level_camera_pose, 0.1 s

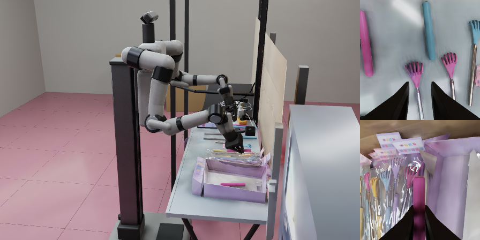R 277 692 1497, 53 81 23, -15 36 -92, 12. L 322 730 2011, 30 90 -31, -25 -24 -94, 25. Base. Camera 828, 0 34 94, 100 0 0
R569673624553581523485536408012 L580682753530590469475476406025 B500500500

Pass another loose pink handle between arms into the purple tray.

R568673621552583520484533407007 L581683756529591472475479405026
